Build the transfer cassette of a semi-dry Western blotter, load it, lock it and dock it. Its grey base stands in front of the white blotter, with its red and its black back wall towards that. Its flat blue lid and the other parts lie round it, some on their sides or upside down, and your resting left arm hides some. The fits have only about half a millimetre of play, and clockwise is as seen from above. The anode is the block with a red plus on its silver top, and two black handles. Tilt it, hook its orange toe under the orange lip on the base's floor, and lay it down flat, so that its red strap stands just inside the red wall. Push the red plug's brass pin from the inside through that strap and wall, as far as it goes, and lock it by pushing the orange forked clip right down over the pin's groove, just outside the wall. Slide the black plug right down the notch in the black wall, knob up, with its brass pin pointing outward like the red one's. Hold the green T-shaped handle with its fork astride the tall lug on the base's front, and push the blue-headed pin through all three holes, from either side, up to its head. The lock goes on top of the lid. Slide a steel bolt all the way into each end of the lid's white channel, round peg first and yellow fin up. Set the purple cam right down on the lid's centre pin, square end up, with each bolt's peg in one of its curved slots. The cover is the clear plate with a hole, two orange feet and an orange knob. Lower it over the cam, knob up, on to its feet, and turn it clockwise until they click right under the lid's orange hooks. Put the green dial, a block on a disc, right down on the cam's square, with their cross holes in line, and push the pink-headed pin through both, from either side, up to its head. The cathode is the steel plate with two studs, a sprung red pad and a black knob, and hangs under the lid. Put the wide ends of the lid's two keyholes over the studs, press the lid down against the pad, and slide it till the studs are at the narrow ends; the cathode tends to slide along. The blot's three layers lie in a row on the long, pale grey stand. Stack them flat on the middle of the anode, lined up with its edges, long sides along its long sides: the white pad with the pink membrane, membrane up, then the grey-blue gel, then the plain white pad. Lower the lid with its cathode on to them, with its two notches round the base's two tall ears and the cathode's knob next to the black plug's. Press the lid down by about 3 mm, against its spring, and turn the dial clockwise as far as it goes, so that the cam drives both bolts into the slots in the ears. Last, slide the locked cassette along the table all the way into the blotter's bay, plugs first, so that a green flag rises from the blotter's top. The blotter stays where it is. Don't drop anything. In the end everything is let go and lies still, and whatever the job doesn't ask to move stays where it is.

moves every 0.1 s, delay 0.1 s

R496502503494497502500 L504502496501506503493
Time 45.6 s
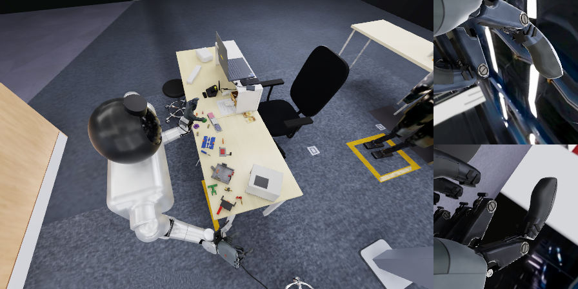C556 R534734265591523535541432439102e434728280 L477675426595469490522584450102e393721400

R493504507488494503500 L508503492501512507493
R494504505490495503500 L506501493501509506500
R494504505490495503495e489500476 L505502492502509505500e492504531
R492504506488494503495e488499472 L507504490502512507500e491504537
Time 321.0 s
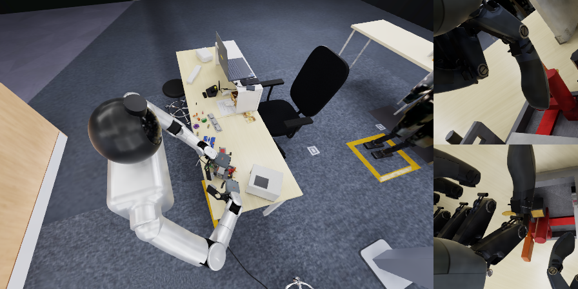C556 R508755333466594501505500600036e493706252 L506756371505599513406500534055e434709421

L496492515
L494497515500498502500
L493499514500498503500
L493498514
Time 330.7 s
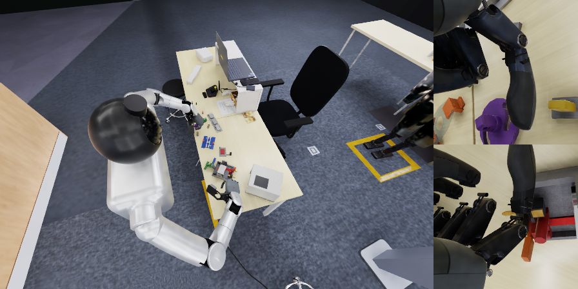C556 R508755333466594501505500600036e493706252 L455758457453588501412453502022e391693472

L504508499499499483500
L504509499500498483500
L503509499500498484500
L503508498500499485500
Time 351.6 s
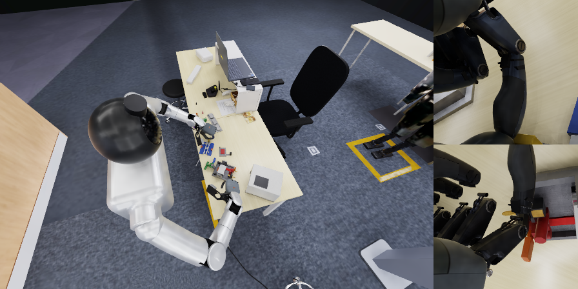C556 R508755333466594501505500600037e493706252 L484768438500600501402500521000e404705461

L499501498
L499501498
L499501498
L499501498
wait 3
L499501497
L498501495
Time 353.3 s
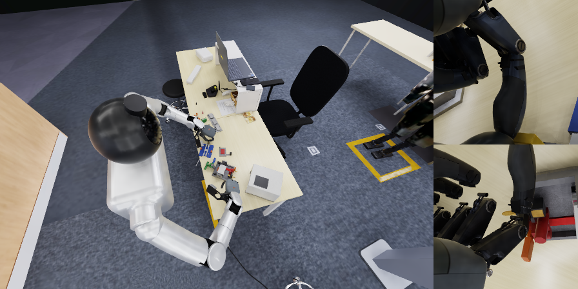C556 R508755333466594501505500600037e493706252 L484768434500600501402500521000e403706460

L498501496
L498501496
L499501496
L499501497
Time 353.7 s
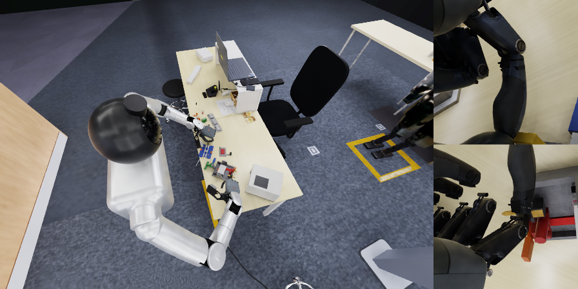C556 R508755333466594501505500600037e493706252 L483768432500600501402500521000e403706459

L498501497
L498501497
L498501497
L498501497
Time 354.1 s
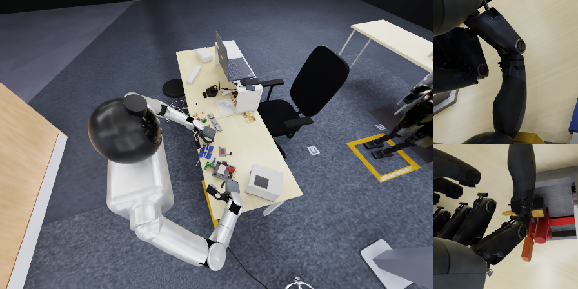C556 R508755333466594501505500600037e493706252 L483768431500600501402500521000e403706459

L498501497
L499501497
L499500497
L498500497
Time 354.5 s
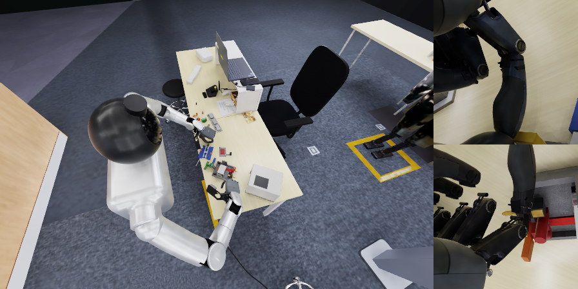C556 R508755333466594501505500600037e493706252 L483768430500600501402500522000e403707458

L499501498
hold
hold
hold
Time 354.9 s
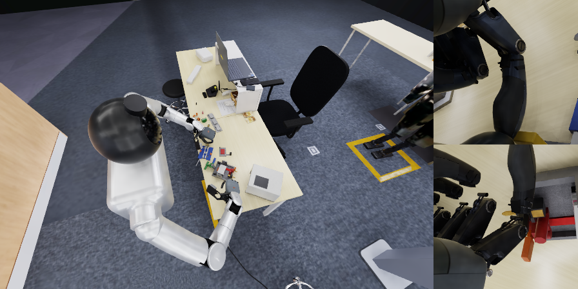C556 R508755333466594501505500600037e493706252 L483768429500600500402500522000e402707458

hold
L499500499
L499500496
L498500494
L498500494
L498500494
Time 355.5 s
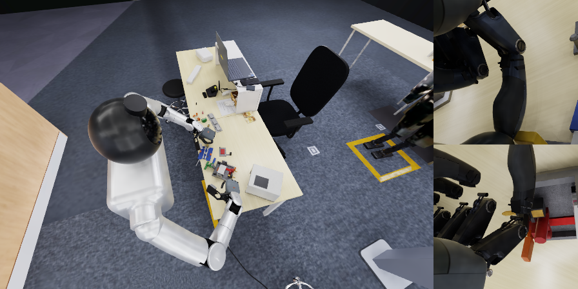C556 R508755333466594501505500600037e493706252 L482768428500600501402500521000e402707458

L499500494
L499500494
L499500494
L500499496
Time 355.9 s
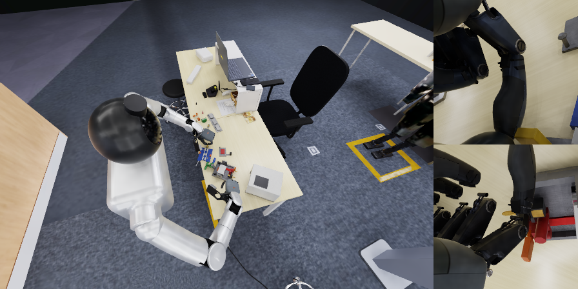C556 R508755333466594501505500600037e493706252 L481769426499600501402499522000e402708457

L500498497
L501498497
L501498496
L501498496
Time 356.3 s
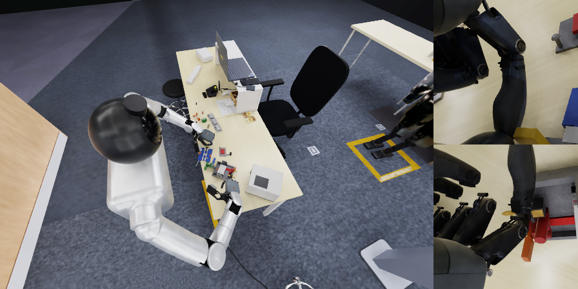C556 R508755333466594501505500600037e493706252 L481769424499600501402499522000e402708457

L501498497
L501498497
L501498498
L501499498
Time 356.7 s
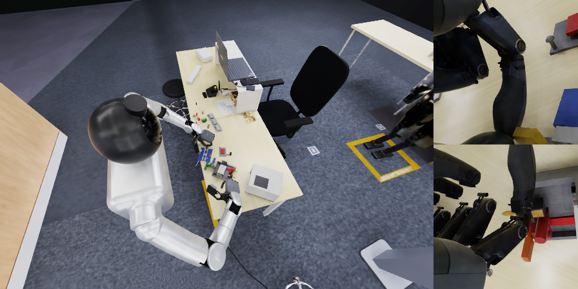C556 R508755333466594501505500600037e493706252 L481769423499600501402499522000e402708456

L501499497
L501498497
L501498498
L501498498
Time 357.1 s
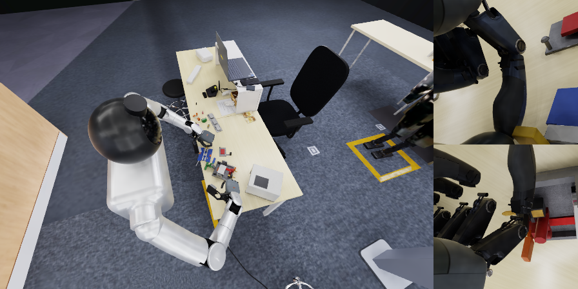C556 R508755333466594501505500600037e493706252 L481769422499600501402499522000e402709456

L501498497
L501498496
L501498497
L501498499
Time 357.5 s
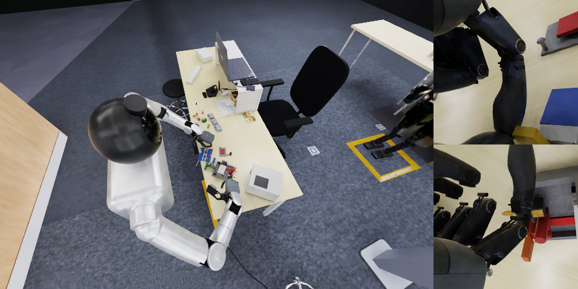C556 R508755333466594501505500600037e493706252 L480769421499600501402499522000e402709455

L502498500
L502498500
L502498500
L502498501
L501499501
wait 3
L500499499
L500499497
L499500497
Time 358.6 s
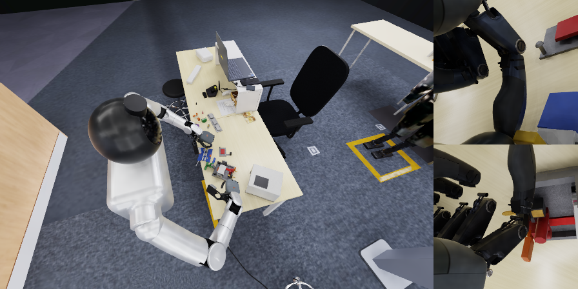C556 R508755333466594501505500600037e493706252 L481768420500600501402500522000e402709455

L499501497
L498502496
L498502496
L497502496
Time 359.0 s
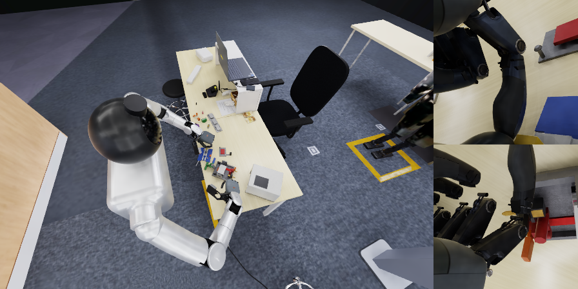C556 R508755333466594501505500600037e493706252 L481768419500600501402500521000e402709455

L497502496
L497502496
L497502495
L497502496
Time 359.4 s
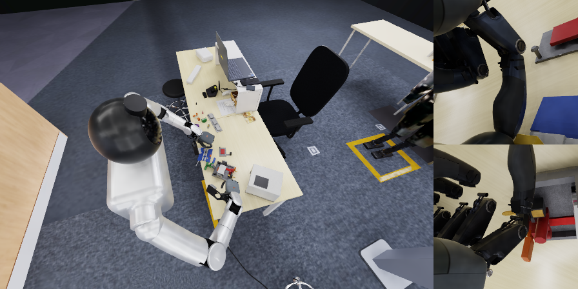C556 R508755333466594501505500600037e493706252 L481768418500600501402500521000e402710454

L497502496
L497502496
L497502495
L497502496
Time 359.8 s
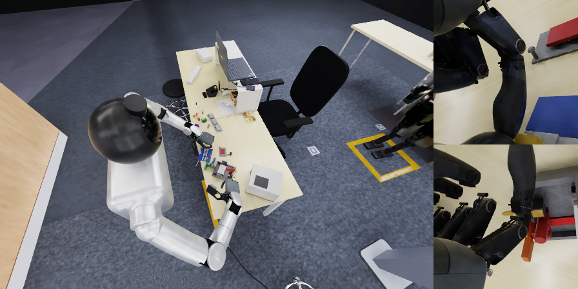C556 R508755333466594501505500600037e493706252 L481768418500600501402500521000e402710454

L497502497
L498502497
L498502497
L498501498
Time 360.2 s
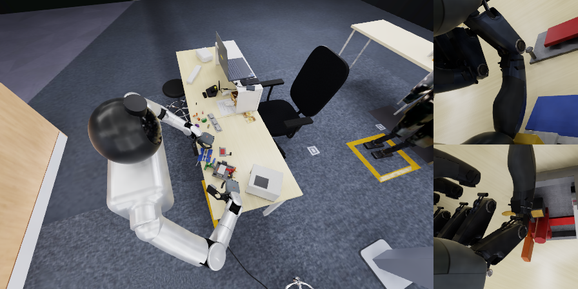C556 R508755333466594501505500600037e493706252 L480768417500600501402500521000e402710454

L498501499
hold
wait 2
L500489505
L500478510501501501500
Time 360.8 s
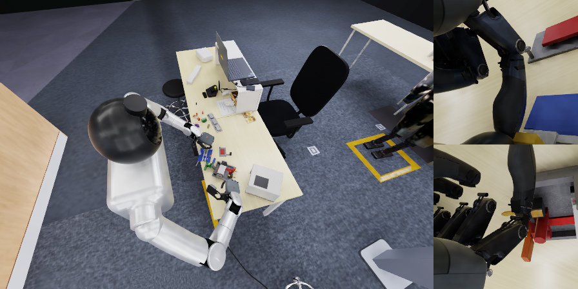C556 R508755333466594501505500600037e493706252 L480768416499600500402499522000e401710454

L504481516502500501514
L505490518502500501507
L504494518502500502500
L504495519502499502500
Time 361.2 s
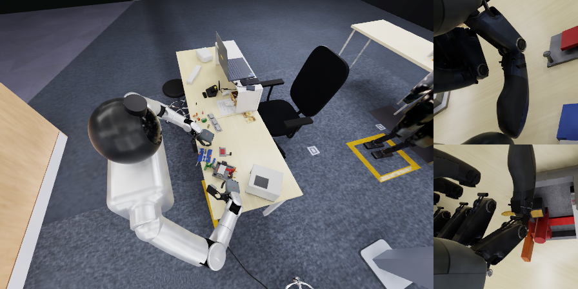C556 R508755333466594501505500600037e493706252 L479763421495600502403495524003e401707458

L504495519502499501500
L503495517502500501500
L503495517502500502506
L503495518502500502506
